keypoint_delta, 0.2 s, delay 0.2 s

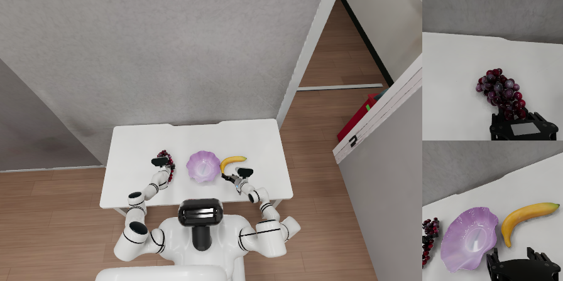R 87 1384 550, -37 70 61, 91 40 9, 63. L -296 1435 643, -6 77 64, 99 -5 15, 42. Camera 1468, -1 87 50, 100 1 0

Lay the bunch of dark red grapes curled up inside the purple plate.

R500500500 L505413500469502492552497508
